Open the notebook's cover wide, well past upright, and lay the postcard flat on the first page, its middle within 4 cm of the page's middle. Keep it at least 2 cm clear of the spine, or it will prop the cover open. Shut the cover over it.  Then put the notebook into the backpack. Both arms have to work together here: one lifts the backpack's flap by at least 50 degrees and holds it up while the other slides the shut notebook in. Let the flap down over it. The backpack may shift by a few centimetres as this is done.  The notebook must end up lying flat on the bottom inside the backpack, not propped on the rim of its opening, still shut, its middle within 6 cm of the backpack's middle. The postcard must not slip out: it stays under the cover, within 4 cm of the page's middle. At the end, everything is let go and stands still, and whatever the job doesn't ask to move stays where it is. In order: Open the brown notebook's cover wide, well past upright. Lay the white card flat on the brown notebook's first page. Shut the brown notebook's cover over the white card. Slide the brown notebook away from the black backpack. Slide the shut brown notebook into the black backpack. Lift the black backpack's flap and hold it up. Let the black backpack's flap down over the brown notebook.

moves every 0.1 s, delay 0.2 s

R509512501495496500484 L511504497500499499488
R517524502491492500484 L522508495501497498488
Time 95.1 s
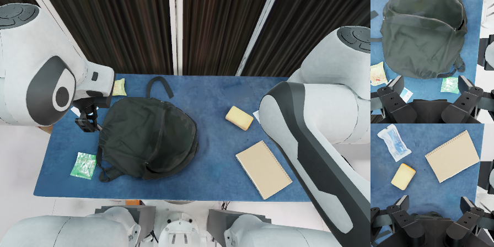C568 R566638305502600500496500400085e561551189 L441635311501600499497500400085e436552193

R521529505490493501488 L526510494501497497492
R520526507491493501482 L524509494501497497488
R520524503490491500484 L524509494501496497488
R520525503490492500488 L525509495501497498488
R521526505490492500482 L525509494501497498483
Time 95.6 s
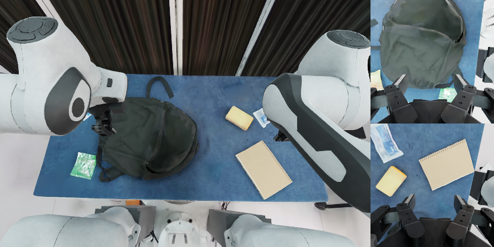C568 R574650305502599485509485402060e563546203 L451639309505600500501500400069e436553191

R521526505490491500484 L524508495501496497487
R520525503490492500488 L524508494501497497491
R520525504490493500482 L524510493501497498488
R521525505490492500484 L525510494501496498488
R520526504490492500488 L524509495501496498492
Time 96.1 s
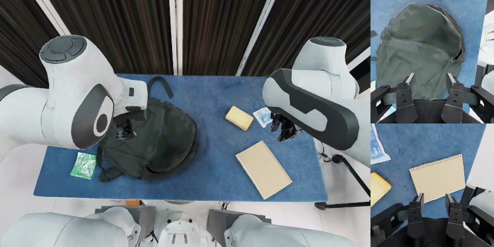C568 R584664306505594467524467409035e565544225 L463644306509600502507501400046e434554190

R519527505490492501482 L524509495501497497488
R519527504490491501484 L525509495501497497488
R518525503490492500488 L525509494501497497491
R514529503494495499494 L524509495501497498488
R509530503497497500500 L523509495501496497488
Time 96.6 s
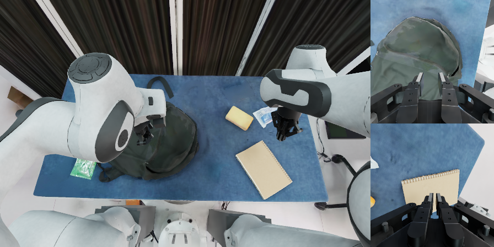C568 R594678307510587451537451421006e568547246 L476648303513599504513502401024e433554190

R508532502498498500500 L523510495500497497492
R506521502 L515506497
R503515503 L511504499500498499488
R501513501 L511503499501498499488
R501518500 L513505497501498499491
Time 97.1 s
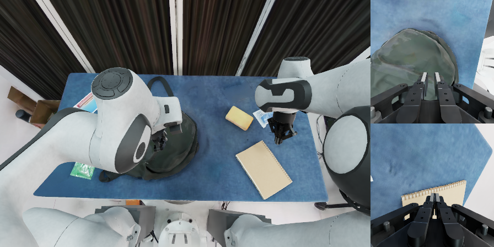C568 R598691308513584447540447425001e570553260 L485652300516599505517502402010e433553192

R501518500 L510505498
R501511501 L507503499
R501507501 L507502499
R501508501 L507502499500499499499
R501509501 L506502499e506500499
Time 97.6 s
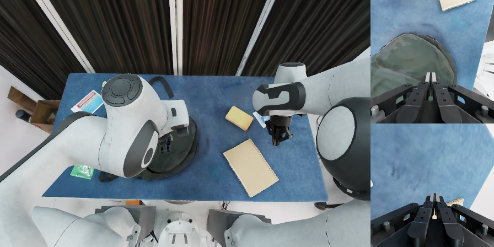C568 R598698308513584447540447425001e570555264 L490654299517598506519503402002e433553193

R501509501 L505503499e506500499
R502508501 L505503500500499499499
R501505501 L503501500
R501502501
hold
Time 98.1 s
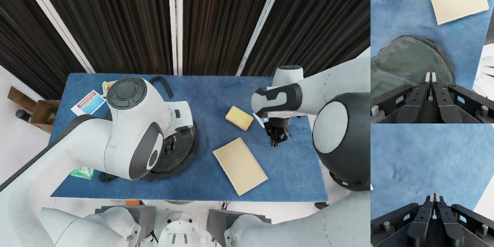C568 R598702308513584447540447425001e570556267 L492654299518598506521503402002e434552193

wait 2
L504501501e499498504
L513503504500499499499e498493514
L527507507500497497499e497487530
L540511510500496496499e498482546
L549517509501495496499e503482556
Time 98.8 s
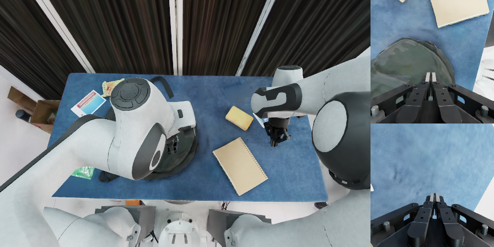C568 R598702308513584447540447425001e570557267 L496655299519598507522502403002e435551197

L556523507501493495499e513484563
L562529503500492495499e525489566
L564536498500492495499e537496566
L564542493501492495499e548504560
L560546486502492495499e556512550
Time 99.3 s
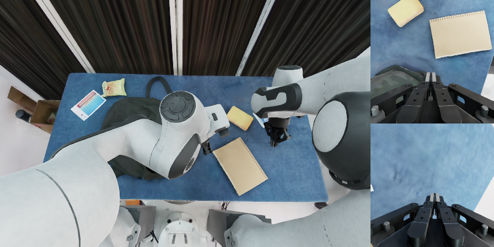C568 R598702308513584447540447425001e570557267 L524667301527596510534500406002e442544225

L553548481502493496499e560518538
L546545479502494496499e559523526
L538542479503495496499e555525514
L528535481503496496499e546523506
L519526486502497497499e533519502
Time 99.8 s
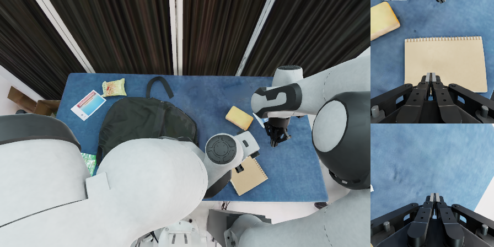C568 R598702308513584447540447425001e570557267 L550688292532593516544500410002e467550246

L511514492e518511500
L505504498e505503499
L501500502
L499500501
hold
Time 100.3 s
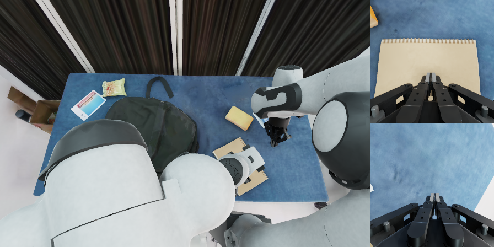C568 R598702308513584447540447425001e570557267 L559700285536591520548500412002e482558247

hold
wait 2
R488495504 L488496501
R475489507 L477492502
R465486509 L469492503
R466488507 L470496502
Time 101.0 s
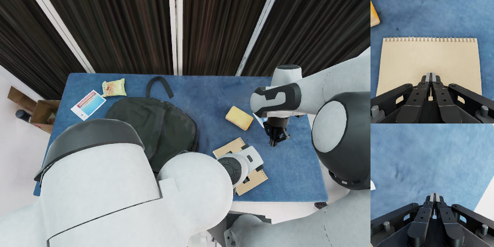C568 R595701309513584447540447425001e570557267 L556699286535591520548500412002e481557247

R472498506 L475503500
R477504506 L480506500
R480506505 L485506501
R489504503 L493503500
R492503502 L495504500
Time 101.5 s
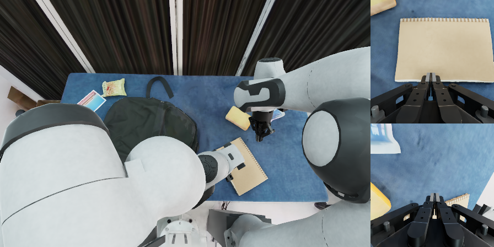C568 R580699313513584447540447426001e566556266 L542699287535592520548500412002e473554251

R492504502 L495504499
R489505503 L493505501
R490505502 L494504501
R493503502 L496504500
R494503502 L496504500
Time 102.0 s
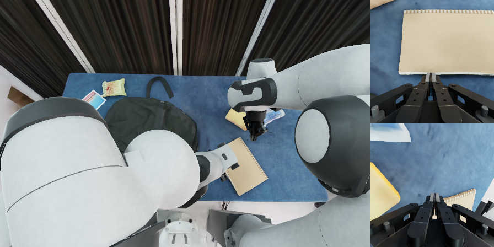C568 R576701314513584447540447426001e564557269 L538701287535592520548500412002e473555253

R493504502 L495504501
R492504502 L496503501
R495502501 L498502499
R498500501
hold
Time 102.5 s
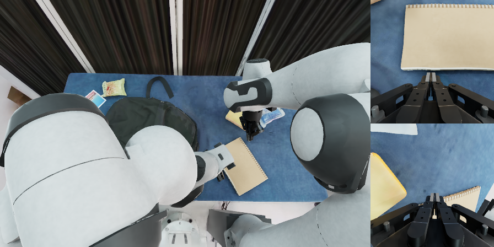C568 R573702315513584447540447426001e563558270 L536702287535592520548500412002e473555255

hold
hold
R500502500 L501503501
R499505500 L502506501
R499506500 L502506501
R499506500 L502506501
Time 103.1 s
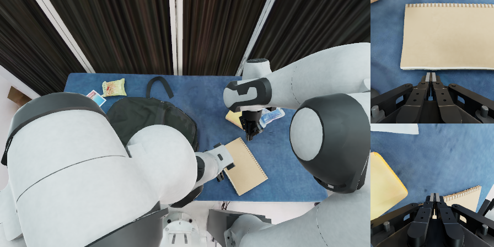C568 R573703315513584447540447425001e563558270 L536703287535591520548500412002e473556256

R500506500 L502505501
R500505500 L501505502
R500506500 L501504502
R499506501 L500503501
R499505501 L500503500
